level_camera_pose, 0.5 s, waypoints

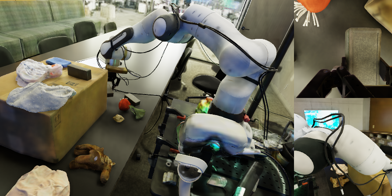R -163 612 1061, -5 97 -25, -92 -14 -37, 53. Camera 688, 8 51 86, 99 -16 0
R459653515495597475408486463053

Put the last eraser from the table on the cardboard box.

R462650513496596473408485463013
